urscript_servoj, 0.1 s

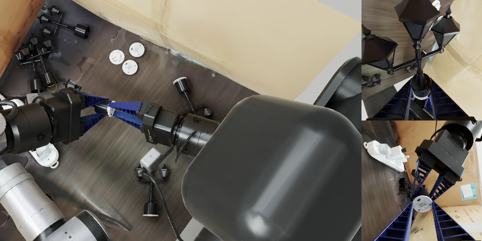R joints 10 -18 45 -110 90 25 -73, 372 -25 153, 92 37 -11, 20 -21 96, 36. L joints -63 14 -6 -39 70 98 60, 398 -18 145, -28 -69 -67, 37 -72 59, 32. Camera 138 43 1121, 10 -14 -98, -80 -60 0
servoj([0.1708, -0.3218, 0.7904, -1.9221, 1.5681, 0.4377, -1.2680]) # right
rq_move(167) # right
servoj([-1.1037, 0.2440, -0.1134, -0.6816, 1.2158, 1.7154, 1.0388]) # left
rq_move(175) # left

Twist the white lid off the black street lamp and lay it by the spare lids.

servoj([0.2198, -0.3464, 0.7864, -1.9765, 1.5241, 0.4365, -1.2943]) # right
rq_move(255) # right
servoj([-1.1094, 0.2459, -0.1356, -0.7199, 1.1790, 1.6917, 1.0148]) # left
rq_move(255) # left
